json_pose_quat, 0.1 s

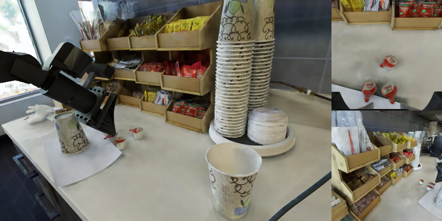R 430 -51 74, 69 3 -72, 3 -100 -2, 46. Camera 206 -502 320, 67 63 -39, 66 -75 -10
{"arm": {"position": [0.430, -0.051, 0.074], "rotation": [0.014, -0.928, -0.008, -0.373], "gripper": 0.046}}

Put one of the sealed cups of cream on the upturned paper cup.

{"arm": {"position": [0.433, -0.054, 0.067], "rotation": [0.005, -0.932, -0.012, -0.361], "gripper": 0.047}}
